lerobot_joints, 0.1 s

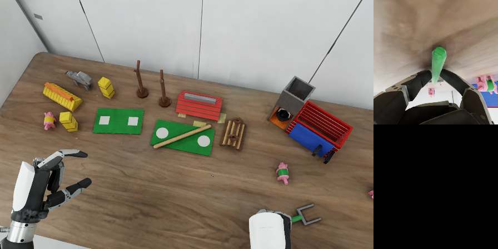R joints 16 -25 30 -32 -128 7 32, 325 -249 10, 42 -60 -68, 84 53 6, 11, tips -6 140 175, -4 172 170, -12 129 110, -34 125 105, -51 127 109. L joints 23 14 12 -41 23 -3 -7, 313 219 196, 50 -83 -25, 66 17 74, 50, tips 56 119 171, 51 191 164, 41 132 105, 62 129 97, 78 128 96. Camera 169 -42 764, 46 10 -88, 22 -98 0
{"right_j1.pos": 16.2, "right_j2.pos": -24.8, "right_j3.pos": 29.8, "right_j4.pos": -31.5, "right_j5.pos": -128.0, "right_j6.pos": 6.7, "right_j7.pos": 31.9, "right_grip.pos": 11, "right_thumb_x.pos": -6.4, "right_thumb_y.pos": 140.1, "right_thumb_z.pos": 175.2, "right_index_x.pos": -4.3, "right_index_y.pos": 171.6, "right_index_z.pos": 170.1, "right_middle_x.pos": -12.3, "right_middle_y.pos": 129.2, "right_middle_z.pos": 110.4, "right_ring_x.pos": -34.0, "right_ring_y.pos": 124.9, "right_ring_z.pos": 104.8, "right_little_x.pos": -50.7, "right_little_y.pos": 126.9, "right_little_z.pos": 108.9, "left_j1.pos": 23.2, "left_j2.pos": 13.6, "left_j3.pos": 12.4, "left_j4.pos": -41.0, "left_j5.pos": 23.1, "left_j6.pos": -3.1, "left_j7.pos": -6.7, "left_grip.pos": 50, "left_thumb_x.pos": 55.7, "left_thumb_y.pos": 119.4, "left_thumb_z.pos": 171.4, "left_index_x.pos": 51.4, "left_index_y.pos": 191.5, "left_index_z.pos": 164.2, "left_middle_x.pos": 40.7, "left_middle_y.pos": 131.6, "left_middle_z.pos": 105.2, "left_ring_x.pos": 62.3, "left_ring_y.pos": 128.6, "left_ring_z.pos": 97.3, "left_little_x.pos": 77.9, "left_little_y.pos": 128.0, "left_little_z.pos": 95.9}

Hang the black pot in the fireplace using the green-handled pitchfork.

{"right_j1.pos": 16.0, "right_j2.pos": -24.6, "right_j3.pos": 29.9, "right_j4.pos": -31.6, "right_j5.pos": -128.6, "right_j6.pos": 6.3, "right_j7.pos": 32.6, "right_grip.pos": 17, "right_thumb_x.pos": -6.4, "right_thumb_y.pos": 140.1, "right_thumb_z.pos": 175.3, "right_index_x.pos": -4.3, "right_index_y.pos": 171.6, "right_index_z.pos": 170.1, "right_middle_x.pos": -12.3, "right_middle_y.pos": 129.2, "right_middle_z.pos": 110.4, "right_ring_x.pos": -34.0, "right_ring_y.pos": 124.9, "right_ring_z.pos": 104.8, "right_little_x.pos": -50.7, "right_little_y.pos": 126.9, "right_little_z.pos": 108.9, "left_j1.pos": 23.2, "left_j2.pos": 13.6, "left_j3.pos": 12.4, "left_j4.pos": -41.0, "left_j5.pos": 23.1, "left_j6.pos": -3.1, "left_j7.pos": -6.7, "left_grip.pos": 49, "left_thumb_x.pos": 55.8, "left_thumb_y.pos": 118.8, "left_thumb_z.pos": 171.5, "left_index_x.pos": 51.5, "left_index_y.pos": 192.0, "left_index_z.pos": 164.2, "left_middle_x.pos": 40.7, "left_middle_y.pos": 131.6, "left_middle_z.pos": 105.2, "left_ring_x.pos": 62.3, "left_ring_y.pos": 128.6, "left_ring_z.pos": 97.3, "left_little_x.pos": 77.9, "left_little_y.pos": 128.0, "left_little_z.pos": 95.8}
